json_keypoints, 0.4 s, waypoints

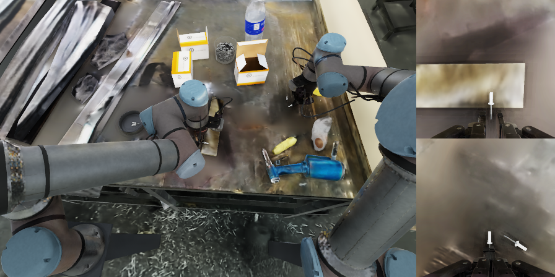R 617 -349 14, 0 0 -100, 90 44 0, 1. L 405 70 27, 0 3 -100, -99 13 0, 16. Camera 65 -6 757, 43 5 -90, 5 -100 -3
{"right": {"points": [617.6, -348.8, 134.4, 607.7, -353.6, 14.4, 626.9, -344.2, 14.4]}, "left": {"points": [405.3, 66.8, 146.7, 387.5, 72.2, 26.8, 423.5, 67.6, 26.7]}}

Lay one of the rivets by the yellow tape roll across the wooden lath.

{"right": {"points": [617.4, -343.9, 154.3, 608.3, -348.5, 34.3, 626.1, -339.4, 34.2]}, "left": {"points": [413.2, 93.4, 186.4, 395.3, 98.9, 66.5, 431.3, 94.4, 66.4]}}
